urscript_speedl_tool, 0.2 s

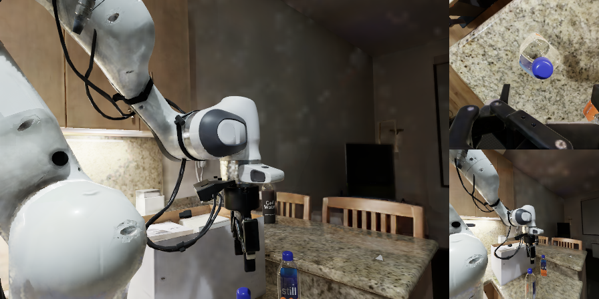R 33 226 566, 0 100 -1, -16 1 99, 88. Camera 460, 0 -3 100, 100 4 0

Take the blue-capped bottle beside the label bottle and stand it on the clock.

speedl(in_tool([0.003, 0.002, 0.005, 0.00, 0.00, 0.00]), a=5)
rq_move(0)
